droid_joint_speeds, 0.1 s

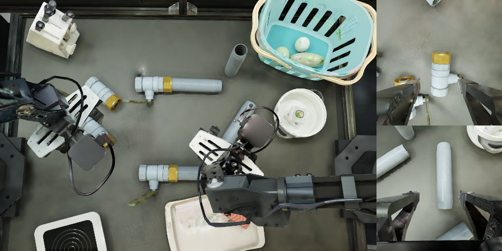R joints 4 19 13 -32 78 144, 84 -107 79, 51 -23 -83, -56 -82 -11, 58. L joints 24 -12 40 -10 57 76, 99 201 99, -11 -16 -98, -73 68 -3, 52. Camera 15 -5 734, 15 -2 -99, 1 -100 2

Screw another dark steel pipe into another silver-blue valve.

[-0.05, 0.14, -0.02, 0.00, 0.05, -0.04, 0.10, -0.03, 0.08, 0.04, 0.01, -0.09, 0.00, 0.20]
